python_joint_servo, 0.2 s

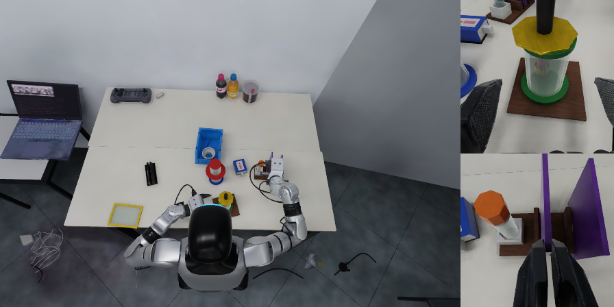R joints -34 -56 1 -4 90 66 -43, 359 -246 110, 69 -5 -72, -7 -100 0, 5. L joints -7 46 -23 -34 -29 25 -30, 217 16 85, 34 -87 -36, -93 -37 1, 78. Camera -102 -35 1129, 48 -2 -88, 0 -100 2
right.servo_j([-0.598, -0.969, 0.010, -0.078, 1.569, 1.148, -0.747])
right.gripper.move(0.005)
left.servo_j([-0.123, 0.805, -0.402, -0.597, -0.510, 0.435, -0.532])
left.gripper.move(0.078)

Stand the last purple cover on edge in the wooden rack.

right.servo_j([-0.583, -0.965, 0.014, -0.077, 1.538, 1.133, -0.716])
right.gripper.move(0.000)
left.servo_j([-0.198, 0.718, -0.488, -0.549, -0.459, 0.469, -0.491])
